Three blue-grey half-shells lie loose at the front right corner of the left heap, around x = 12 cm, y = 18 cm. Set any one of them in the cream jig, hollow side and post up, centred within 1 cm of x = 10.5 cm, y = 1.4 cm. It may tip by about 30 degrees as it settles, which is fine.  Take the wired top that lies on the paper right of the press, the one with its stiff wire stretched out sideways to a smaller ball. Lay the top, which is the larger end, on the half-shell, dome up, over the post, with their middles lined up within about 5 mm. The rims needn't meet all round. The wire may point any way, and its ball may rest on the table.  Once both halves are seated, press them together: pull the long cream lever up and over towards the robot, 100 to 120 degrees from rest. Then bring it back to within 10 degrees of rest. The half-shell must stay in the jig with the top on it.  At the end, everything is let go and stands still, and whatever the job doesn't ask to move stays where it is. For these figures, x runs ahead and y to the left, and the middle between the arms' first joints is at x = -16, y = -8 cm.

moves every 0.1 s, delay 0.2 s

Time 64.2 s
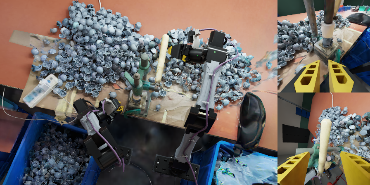C572 R534771385420546540556581519070 L481827341578538550555498416015

R484505505494499507500
R484507506496499506500
R487508507497500506500
R488508506497500505500
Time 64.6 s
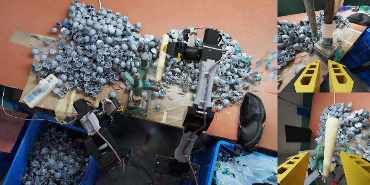C572 R530771385419545537553583516070 L481827341578538550555498416015

R489502505499500505500
R490498503500499504500
R490498502500499504500
R490498501501499503500
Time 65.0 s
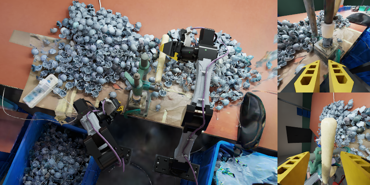C572 R527775388418545536552585513070 L481827341578538550555498416015

R491498500501499503500
R493496499501499503500
R495492498501499503500
R497491497501499503500
